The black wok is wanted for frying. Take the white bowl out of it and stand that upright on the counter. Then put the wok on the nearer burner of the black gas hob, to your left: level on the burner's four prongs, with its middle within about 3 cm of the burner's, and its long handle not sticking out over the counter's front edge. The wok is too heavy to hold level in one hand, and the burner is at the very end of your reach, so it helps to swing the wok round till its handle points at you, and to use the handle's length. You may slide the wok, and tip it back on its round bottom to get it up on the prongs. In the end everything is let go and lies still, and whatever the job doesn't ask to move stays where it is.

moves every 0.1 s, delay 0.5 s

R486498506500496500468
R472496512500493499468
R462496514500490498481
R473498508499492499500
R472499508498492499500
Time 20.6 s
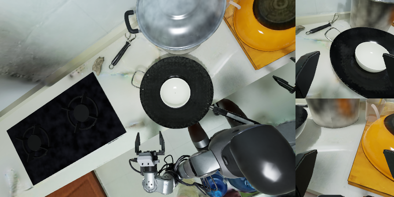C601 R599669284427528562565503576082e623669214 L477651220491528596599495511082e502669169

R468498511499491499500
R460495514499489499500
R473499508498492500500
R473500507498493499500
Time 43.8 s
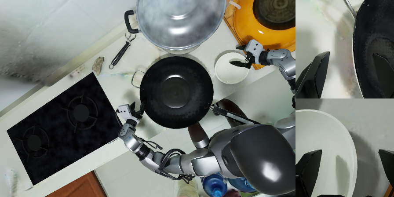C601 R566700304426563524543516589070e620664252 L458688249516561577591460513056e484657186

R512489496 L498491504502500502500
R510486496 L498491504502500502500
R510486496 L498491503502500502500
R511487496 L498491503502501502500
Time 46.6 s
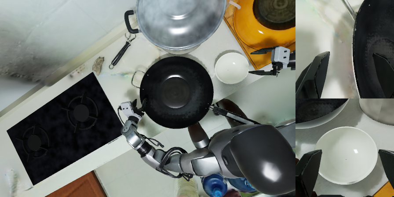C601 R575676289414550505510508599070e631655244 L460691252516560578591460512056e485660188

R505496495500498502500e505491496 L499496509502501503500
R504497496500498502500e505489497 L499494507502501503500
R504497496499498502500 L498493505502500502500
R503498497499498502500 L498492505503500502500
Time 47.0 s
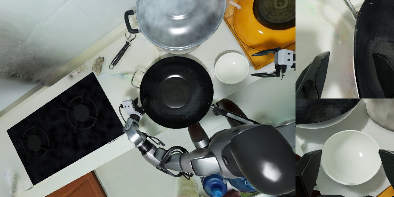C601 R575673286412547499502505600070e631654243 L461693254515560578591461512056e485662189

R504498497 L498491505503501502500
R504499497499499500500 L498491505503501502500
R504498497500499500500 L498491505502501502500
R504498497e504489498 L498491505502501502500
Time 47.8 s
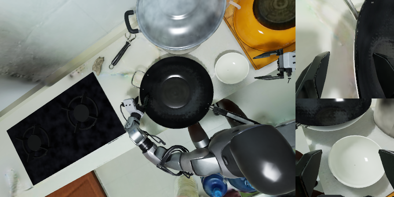C601 R576669283410544493493503600070e633651242 L461695256515560579592461512056e486663190

R505499498499499500500 L497491504503501502500
R504499498500499500500 L497490504503501503500
R504498498e503489499 L497490504503501503500
R504499500e503487499 L498491504502500502500
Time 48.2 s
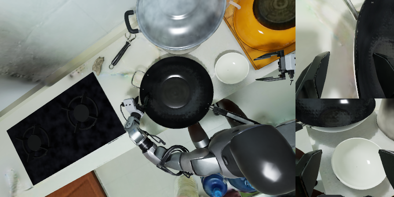C601 R576668281410542490489501599070e634649241 L461695256515560578592462512056e486663190

R503499501 L497490505502500502500
R502500502 L497490505502500502500
R503502502 L497490505503501502500
R504502502 L498491504503501502500
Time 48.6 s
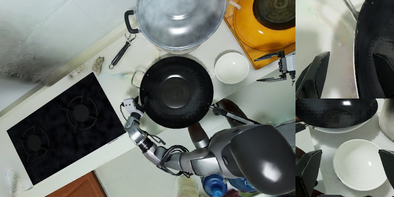C601 R576667280410542487486500599070e634649241 L461695256515560579592461511056e486663190

R504502502 L498490504503501502500
R504502502 L498491504502501503500
R504502502 L498490505502501502500
R503502502 L498491505502500502500
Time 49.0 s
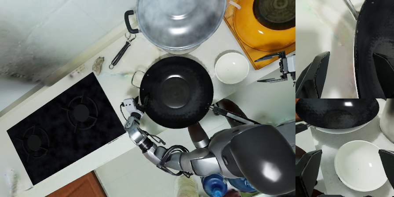C601 R576666279410541487485499599070e634646241 L461695256515560578592461512056e486663190

R503502502 L498491504502500502500
R504502502 L498491504502500502500
R503502501 L498491504503501502500
R503502502 L498490504503501502500
R503502502 L498490504503501502500
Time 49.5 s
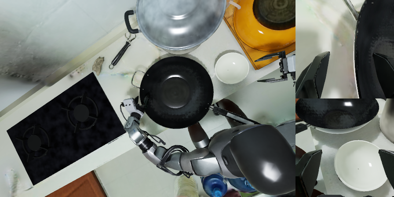C601 R576666279410541487485499599070e634646241 L461695256515560579592461511056e486663190

R503502501 L498491504502500502500
R504502501 L497491504502500502500
R504502502 L497490504502500502460
R503502502 L497490504503500502460
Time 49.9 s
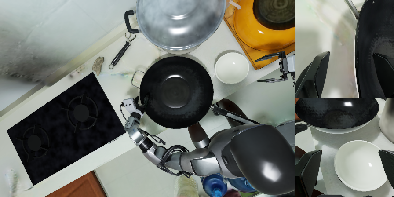C601 R576666279410541487485499599070e634646241 L461695256515560578592462512056e486663190

R503502502 L497490505503500502460
R503502502 L497490505503500503478
R503502502 L494492504502499504490
R503502502 L494492504502499504490
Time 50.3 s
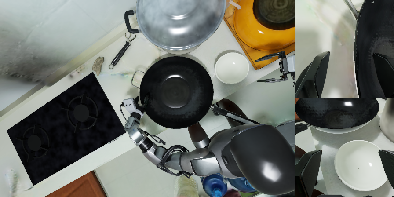C601 R576666279410541487485499599070e635646241 L461695256515560578592462512049e486663190

R504502502 L494492504502499504490
R504502502 L494492504502499504490
R504502502 L494492504502499504490
R503502502 L494492504502499504490
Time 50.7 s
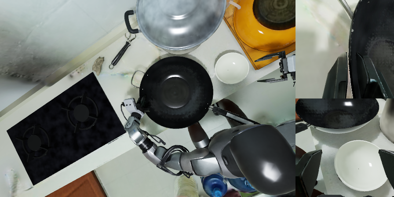C601 R576666279410541487485499599070e635646241 L462694256518559579591460510011e486663190

R503502502 L495492504502499504490
R503502501 L491492499502497504490
R503502501 L487494494502495503490
R502501501 L484494490502493503490
R502501501 L484494491501493503490
R502501501 L484494490501492503490
R502501501 L485494490501492503490
R502501501 L484494488501492503490
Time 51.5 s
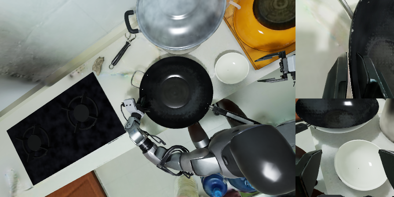C601 R577667279410541487486500599070e635646241 L462694255516559579591460511011e486663189

R502501501 L484494488501492503490
R502501501 L486494491501494503490
L487495491501494503490
L487495489501493503490
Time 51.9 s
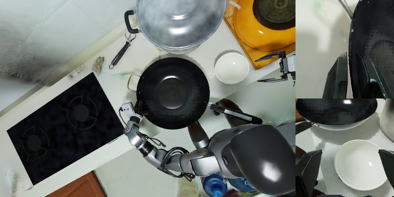C601 R577667279410541487486500599070e635646241 L458694251510559580590460518011e487663186

L485494487501492503490
L485494487501492503490
L485494487501492503490
L486494486501492502490
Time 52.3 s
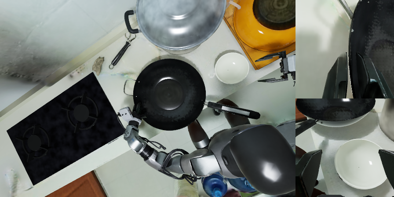C601 R577667279410542488487500599070e635646241 L455694247504559581588460525011e488664184

L487494486501492502490
L487494486501492502490
L488495486501492502490
L488494486500492503490
